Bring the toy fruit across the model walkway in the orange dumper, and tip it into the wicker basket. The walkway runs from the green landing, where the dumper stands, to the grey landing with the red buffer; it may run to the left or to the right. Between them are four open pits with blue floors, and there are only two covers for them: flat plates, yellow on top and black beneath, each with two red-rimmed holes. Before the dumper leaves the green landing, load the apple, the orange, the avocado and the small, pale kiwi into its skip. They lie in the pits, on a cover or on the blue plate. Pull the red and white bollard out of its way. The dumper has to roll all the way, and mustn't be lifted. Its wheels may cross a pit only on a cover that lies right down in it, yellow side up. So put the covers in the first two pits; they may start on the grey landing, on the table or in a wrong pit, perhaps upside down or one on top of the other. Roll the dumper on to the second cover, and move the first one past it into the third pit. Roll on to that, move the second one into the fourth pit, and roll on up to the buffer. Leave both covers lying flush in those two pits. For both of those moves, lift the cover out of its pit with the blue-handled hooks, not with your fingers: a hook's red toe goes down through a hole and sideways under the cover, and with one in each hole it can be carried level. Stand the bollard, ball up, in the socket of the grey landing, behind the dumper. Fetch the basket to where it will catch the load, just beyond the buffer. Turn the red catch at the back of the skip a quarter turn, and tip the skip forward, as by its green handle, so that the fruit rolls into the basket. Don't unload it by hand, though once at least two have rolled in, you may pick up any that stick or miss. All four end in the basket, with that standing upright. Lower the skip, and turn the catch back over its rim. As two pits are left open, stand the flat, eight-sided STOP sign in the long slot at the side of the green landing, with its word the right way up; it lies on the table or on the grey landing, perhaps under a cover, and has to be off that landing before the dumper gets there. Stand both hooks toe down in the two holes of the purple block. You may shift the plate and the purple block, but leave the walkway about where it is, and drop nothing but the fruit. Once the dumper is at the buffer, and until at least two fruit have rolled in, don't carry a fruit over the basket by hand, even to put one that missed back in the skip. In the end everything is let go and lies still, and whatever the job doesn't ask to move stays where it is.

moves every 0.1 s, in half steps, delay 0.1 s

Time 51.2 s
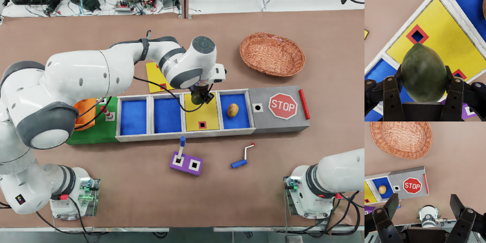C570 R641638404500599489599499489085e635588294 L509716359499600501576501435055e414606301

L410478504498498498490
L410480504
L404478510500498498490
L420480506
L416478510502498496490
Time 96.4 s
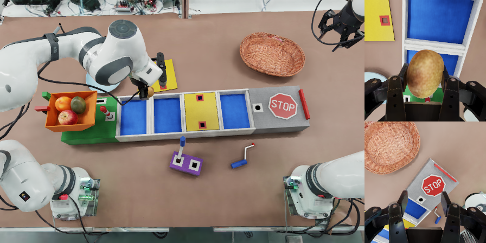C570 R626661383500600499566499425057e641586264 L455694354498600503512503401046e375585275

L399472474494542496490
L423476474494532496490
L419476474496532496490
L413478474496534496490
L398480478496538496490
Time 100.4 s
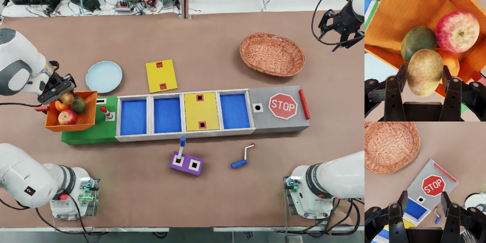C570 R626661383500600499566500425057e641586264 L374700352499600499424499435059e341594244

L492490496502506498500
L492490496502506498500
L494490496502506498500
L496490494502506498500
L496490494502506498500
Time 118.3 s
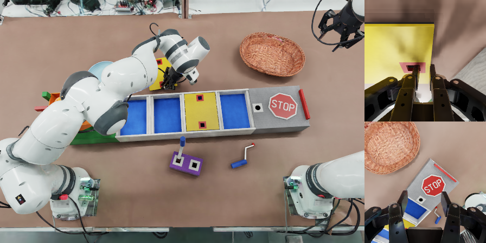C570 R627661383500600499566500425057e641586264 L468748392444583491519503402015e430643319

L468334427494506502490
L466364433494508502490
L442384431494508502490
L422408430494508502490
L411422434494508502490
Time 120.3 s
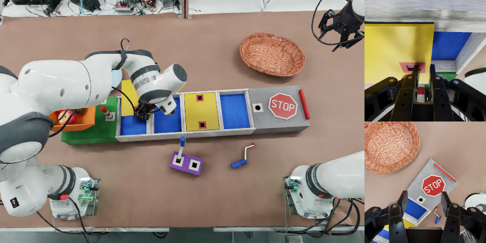C570 R627661383500600499566500425057e641586264 L441726341442581494509499400015e405596291

L464468407504506496490
L466476419502506496490
L470484431
L473488437
L475488441
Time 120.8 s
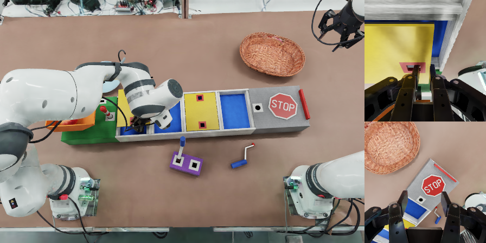C570 R627661383500600499566500425057e641586264 L437727330442581496507500400015e400593286

L481490450
L483490458
L485492462
L487492466
L487494466
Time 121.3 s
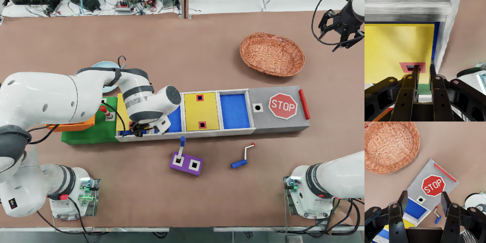C570 R627661383500600499566500425057e641586264 L436729327442581496506500400015e400592286

L489496466
L491492468
L491488470
L493486472
L493486472
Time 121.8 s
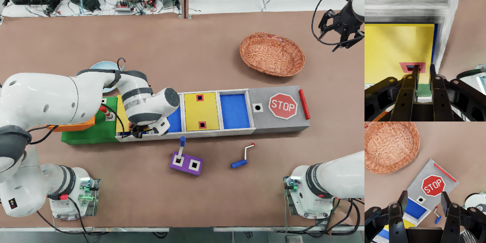C570 R627661383500600499566500425057e641586264 L436731326443582497506500400015e400592286

L493486472
L491484472
L491484472
L491484472
L493484472
L493484472
L493484476
L490482480
L490482482
L490482482
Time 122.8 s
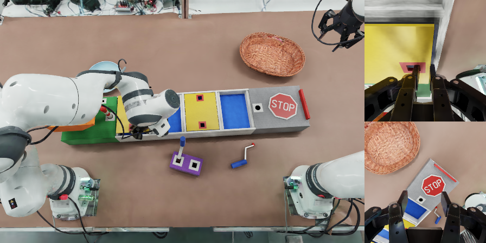C570 R627661383500600499566500425057e641586264 L436731325442582497506500400015e400592285

L490482482
L490482482
L492482482
L494484486
L494488490
L496492496
L496498498
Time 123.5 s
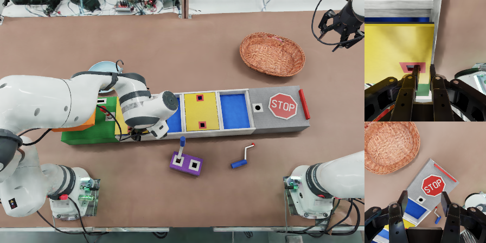C570 R627661383500600499566500425057e641586264 L435729323443582498505501400015e397591284

hold
hold
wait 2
L500506502494498498490
L498512502490498496490
L498518502490500496490
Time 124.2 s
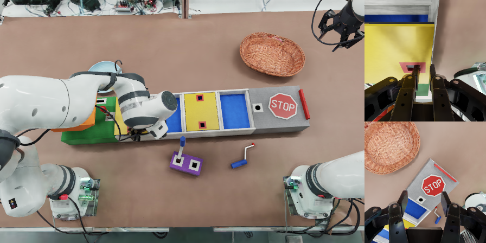C570 R627661383500600499566500425057e641586264 L435729322444583496507500400015e396591284

L498522506490502496490
L500524508492504496490
L502524510492504496490
L504524512496504498490
L506524512500504498490
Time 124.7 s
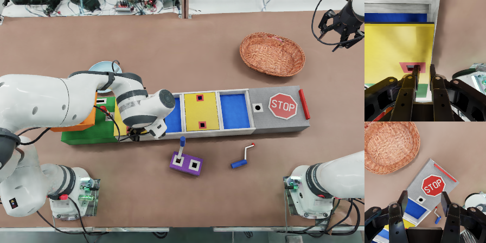C570 R627661383500600499566500425057e641586264 L434730322445583494508498400015e396591284

L506522512
L504522512
L504520512
L504518514
L504518514
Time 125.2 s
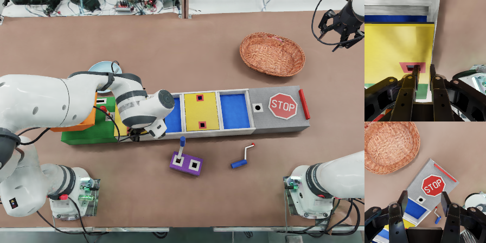C570 R627661383500600499566500425057e641586264 L434731322445584495507498400015e396591284

L504518514
L504518514
L504518514
L502516512
L502512512
L500506512
L500502512
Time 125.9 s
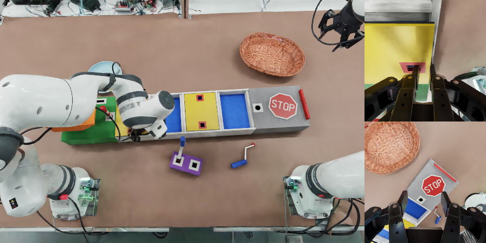C570 R627661383500600499566500425057e641586264 L434733322446584495507499400015e398591285

L500502512
L500502512
L500502512
L502502510
L502500508
L502500506
hold
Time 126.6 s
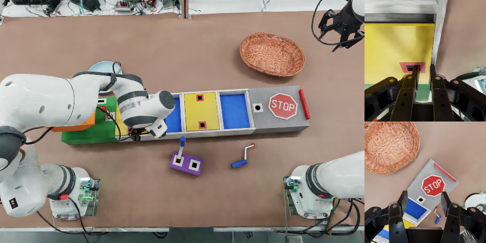C570 R627661383500600499566500425057e641586264 L434733323445584495507499400015e398591285

hold
L502496502
L502496502
L502496500
L502496500
L502496500
L502496500
L502496500
L502496500498502500514
L502496500498502500507
L500498500500500500507
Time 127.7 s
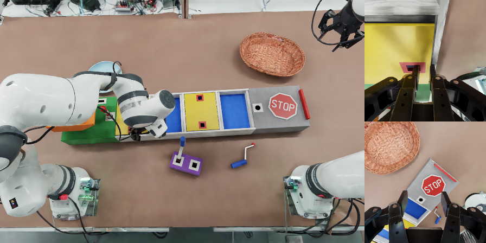C570 R627661383500600499566500425057e641586264 L435733324445584495506498400023e398592285

hold
hold
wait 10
L498476498
L500454498
L498430500498504498540
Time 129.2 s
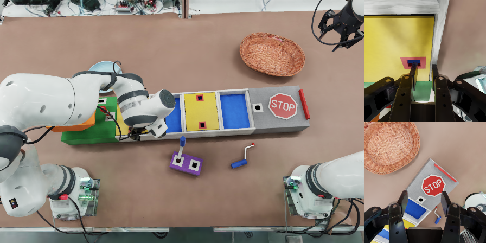C570 R627661383500600499566500425057e641586264 L434732324444583495506498400021e397591285

L498410502496508492540
L490384506490520484540
L478366507487532476530
L468354511483540472518
L456350509481542468506
